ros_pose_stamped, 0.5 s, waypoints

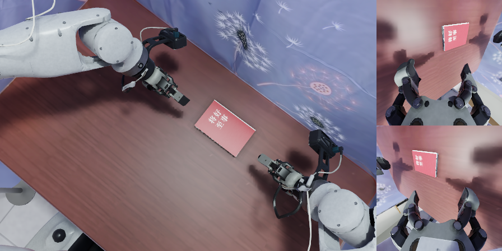R 487 -205 112, 17 53 -83, 6 -85 -53, 103. L 497 106 111, 13 -54 -83, -12 -84 53, 102. Camera 311 -64 956, 16 10 -98, 58 -81 1
right_pose: {position: {x: 0.4867, y: -0.2049, z: 0.1124}, orientation: {x: -0.956, y: -0.006, z: -0.091, w: 0.277}}
right_gripper: {position: 0.1029}
left_pose: {position: {x: 0.4970, y: 0.1058, z: 0.1111}, orientation: {x: 0.956, y: -0.038, z: 0.080, w: 0.280}}
left_gripper: {position: 0.1017}

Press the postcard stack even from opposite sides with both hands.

finished: true
